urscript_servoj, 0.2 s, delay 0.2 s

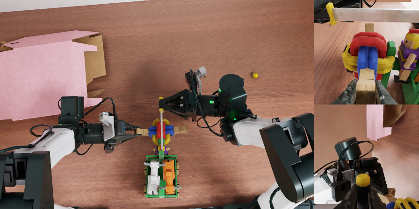R joints 15 102 32 54 -64 76, 302 -6 155, 16 98 -13, -3 -13 -99, 10. L joints -3 95 33 -10 75 72, 240 74 113, 3 -97 -24, -100 -3 -1, 16. Camera 38 20 909, 33 -1 -94, -7 -100 -1
servoj([0.2579, 1.7762, 0.5520, 0.9481, -1.1177, 1.3218]) # right
rq_move(228) # right
servoj([-0.0485, 1.6565, 0.5787, -0.1747, 1.3159, 1.2587]) # left
rq_move(213) # left

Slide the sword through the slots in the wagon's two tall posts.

servoj([0.3066, 1.6604, 0.4207, 0.9789, -1.0636, 1.3223]) # right
rq_move(255) # right
servoj([-0.0488, 1.6577, 0.5790, -0.1772, 1.3174, 1.2588]) # left
rq_move(255) # left
